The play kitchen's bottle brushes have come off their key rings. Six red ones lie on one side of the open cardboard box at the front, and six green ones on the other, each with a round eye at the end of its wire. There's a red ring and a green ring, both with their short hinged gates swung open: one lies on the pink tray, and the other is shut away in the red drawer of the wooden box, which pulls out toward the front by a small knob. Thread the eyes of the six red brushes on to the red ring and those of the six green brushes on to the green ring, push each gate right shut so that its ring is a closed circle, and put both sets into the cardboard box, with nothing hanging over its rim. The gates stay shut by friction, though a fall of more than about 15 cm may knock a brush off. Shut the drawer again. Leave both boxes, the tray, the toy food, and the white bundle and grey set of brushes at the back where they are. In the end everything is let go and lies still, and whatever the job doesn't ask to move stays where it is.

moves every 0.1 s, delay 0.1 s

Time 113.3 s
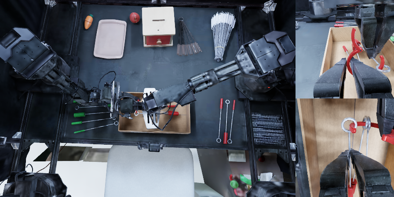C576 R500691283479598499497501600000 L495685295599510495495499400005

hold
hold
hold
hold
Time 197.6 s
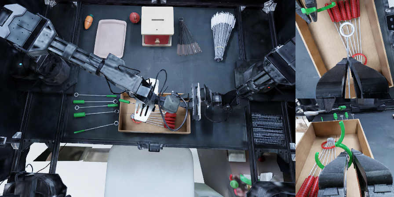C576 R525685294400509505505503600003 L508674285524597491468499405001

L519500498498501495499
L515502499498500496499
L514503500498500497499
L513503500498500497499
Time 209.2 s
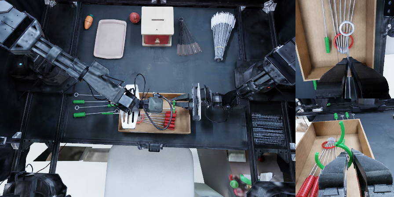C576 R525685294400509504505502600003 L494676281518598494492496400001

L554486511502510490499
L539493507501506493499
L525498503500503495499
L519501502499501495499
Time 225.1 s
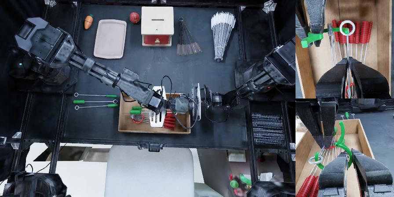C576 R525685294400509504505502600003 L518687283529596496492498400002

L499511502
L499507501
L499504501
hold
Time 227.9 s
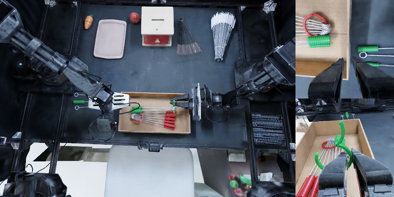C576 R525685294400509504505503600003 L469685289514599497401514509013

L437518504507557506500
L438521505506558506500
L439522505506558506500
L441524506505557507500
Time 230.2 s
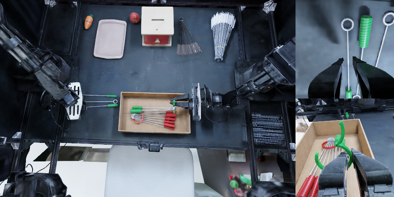C576 R525685294400509504505503600003 L431702293500600500494500600013

L501513501
L501514501
L501514501500501499500
L501513502
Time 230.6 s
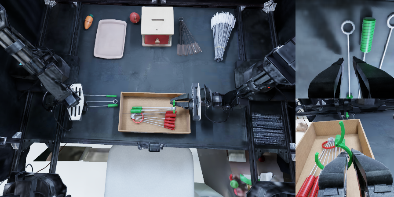C576 R525685294400509504505503600003 L431706293500600500495500600013

L501508502
L501503501
hold
hold
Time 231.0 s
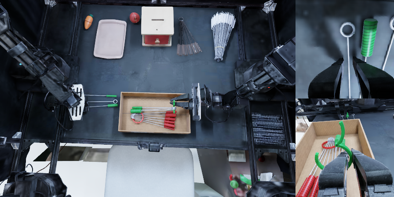C576 R525685294400509504505503600003 L431708293500600500495500600013

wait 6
L501501501500500500487
L501501501500500500487
L500501502500500500495
L500501502
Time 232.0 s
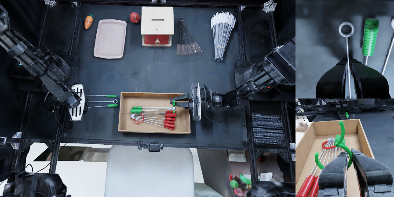C576 R525685294400509504505503600003 L431708293501600499496501600001

L500501502
hold
L499487502501499501499
L498473502
L498454499499499501499
L500442495
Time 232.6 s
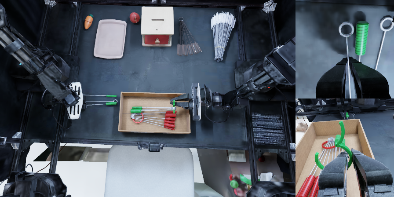C576 R525685294400509504505503600003 L429703295498600502496498600001

L507438495498491500499
L513438494498482499499
L531453492497464497499
L545468492497450495499
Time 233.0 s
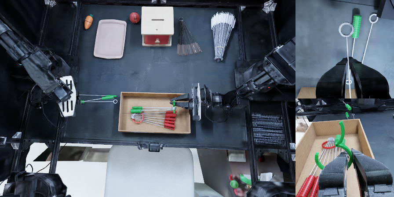C576 R525685294400509504505503600003 L431684294497600501481498598001

L554480492496444494499
L557486493496443493499
L559487492496443493499
L561487491495443492499
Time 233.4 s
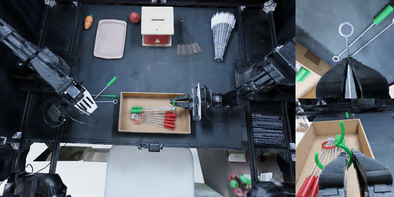C576 R525685294400509504505503600003 L449679291503600499417503556001

L563487491494444492499
L565487492493444492499
L566485493492444491499
L567484493491443491499
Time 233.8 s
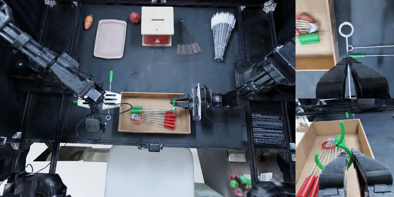C576 R525685294400509504505503600003 L466677288509600499400509496001

L567484493490444490499
L568484493490444490499
L569482493488445489499
L569481494488445489499
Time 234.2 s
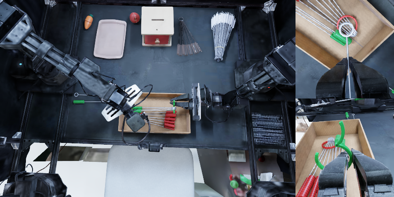C576 R525685294400509504505503600003 L487675285517599500429512431001

L567481495487448489499
L564482496487451489499
L549487498490466491499
L535491500494480493499
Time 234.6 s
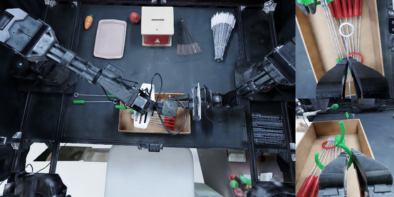C576 R525685294400509504505503600003 L507675282524597500485504401001

L524495501497490494499
L520497501497494494499
L517498501498497495499
L516498502498498495499
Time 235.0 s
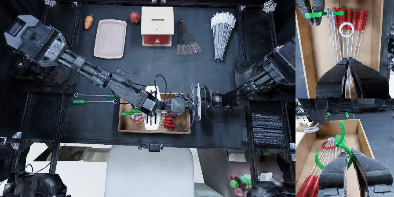C576 R525685294400509504505503600003 L512679281525597501498501400001

L516499503498498495499
L516498502498498495499
L513494502498498495499
L511489503499498495499
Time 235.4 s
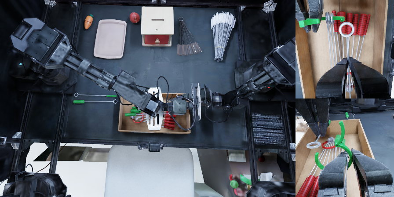C576 R525685294400509504505503600003 L515684281526597500498501400001

L509486503499498495499
L508486503499498496499
L508486502498499496499
L508486502498499496499
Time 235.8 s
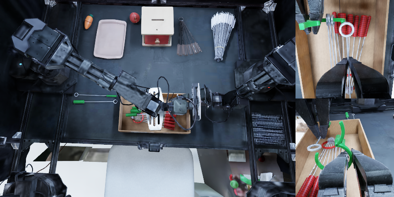C576 R525685294400509504505503600003 L515684282526597501498501400001

L508487502499499496499
L506487501499499496499
L504489499499500497499
L502491499
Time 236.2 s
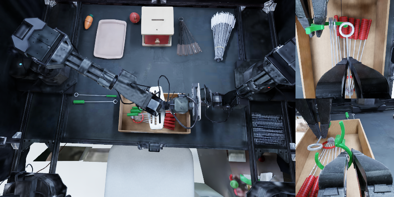C576 R525685294400509504505503600003 L516682282528596500499500400001

L501495499
L501498500
hold
hold
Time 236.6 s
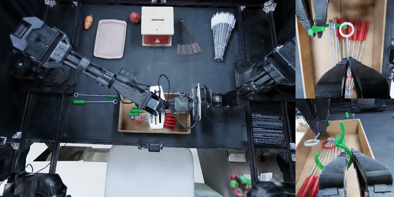C576 R525685294400509504505503600003 L517681282529596499499500400001

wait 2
L500503500500499500499
L501506501500498500499
L501510501
L501514501500498502499
L500516502501499503499
L500519503501499503499
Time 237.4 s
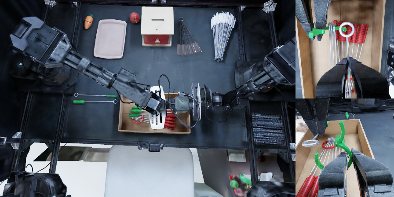C576 R525685294400509504505503600003 L518681282530595499501499400001

L500520501501499503499
L500522500501499503499
L500524501501498503499
L501524502501498503499
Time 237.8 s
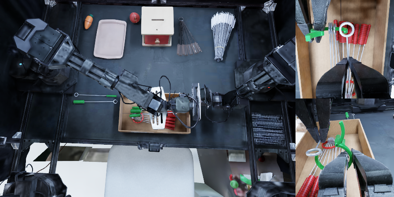C576 R525685294400509504504503600003 L518684282530595499501499400001

L499521502501499503499
L499517502501499503499
L498513503
L498512502
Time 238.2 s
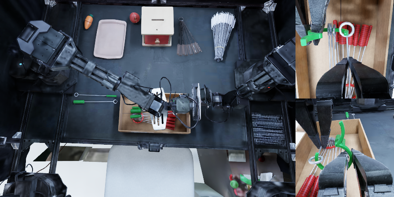C576 R525685294400509504504503600003 L519687282529596499502499400001

L498511502
L498511502
L498509502
L499505501
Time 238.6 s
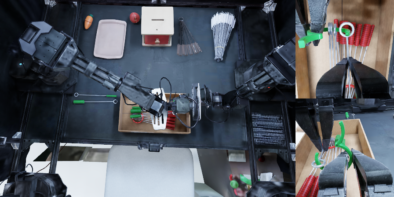C576 R525685294400509504505503600003 L519688282528596500503499400001

L499503500
L499502500
hold
hold
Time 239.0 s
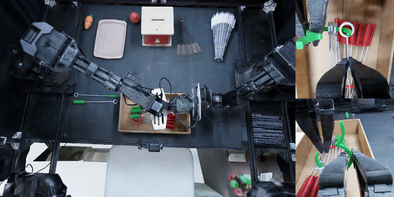C576 R525685294400509504505503600003 L519689282527596500503500400001

hold
L500500500500500500514
L500501499500500500513
L500500500500500500509
hold
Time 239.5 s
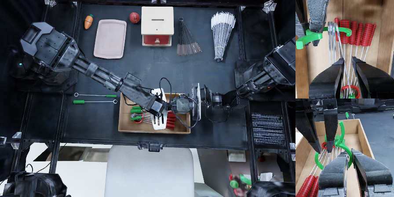C576 R525685294400509504505503600003 L519689282527596500503500400012

hold
hold
L491489500
L483479500
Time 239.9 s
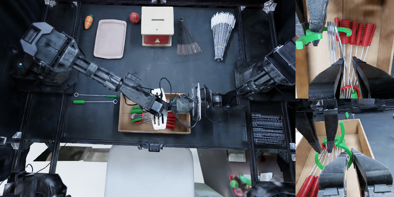C576 R525685294400509504505503600003 L518690282527596501503500400013

L461476505500500502500
L444478508499501504500
L430489510498501507500
L424499513499501508500
